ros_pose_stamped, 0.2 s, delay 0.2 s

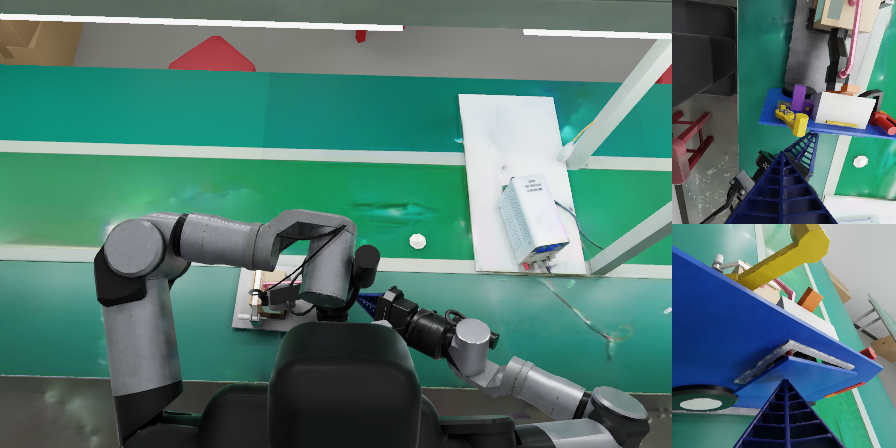R 327 -63 163, 44 83 -34, 74 -11 67, 0. L 262 -9 317, 0 3 -100, 99 13 1, 0. Camera 30 -11 1227, 41 0 -91, 3 -100 1
right_pose: {position: {x: 0.3270, y: -0.0629, z: 0.1632}, orientation: {x: -0.484, y: -0.660, z: -0.568, w: 0.085}}
right_gripper: {position: 0.0000}
left_pose: {position: {x: 0.2619, y: -0.0087, z: 0.3173}, orientation: {x: -0.660, y: -0.751, z: -0.013, w: 0.009}}
left_gripper: {position: 0.0000}

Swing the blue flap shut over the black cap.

right_pose: {position: {x: 0.3231, y: -0.0536, z: 0.1640}, orientation: {x: -0.486, y: -0.662, z: -0.565, w: 0.085}}
left_pose: {position: {x: 0.2620, y: -0.0087, z: 0.3173}, orientation: {x: -0.660, y: -0.751, z: -0.013, w: 0.009}}
